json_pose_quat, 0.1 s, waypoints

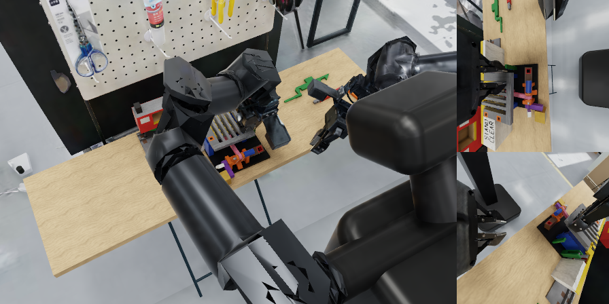R 391 -181 158, 3 52 -86, 78 -54 -31, 22. L 510 -23 206, 26 1 -97, 1 100 1, 21. Camera -75 335 1080, 50 -26 -83, -45 -89 0
{"right": {"position": [0.391, -0.181, 0.158], "rotation": [0.237, -0.869, -0.416, -0.128], "gripper": 0.022}, "left": {"position": [0.510, -0.023, 0.206], "rotation": [0.129, 0.004, 0.992, 0.005], "gripper": 0.021}}

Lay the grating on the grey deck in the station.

{"right": {"position": [0.418, -0.258, 0.166], "rotation": [0.149, -0.835, -0.525, -0.074]}, "left": {"position": [0.510, -0.024, 0.207], "rotation": [0.130, 0.003, 0.991, 0.003], "gripper": 0.000}}
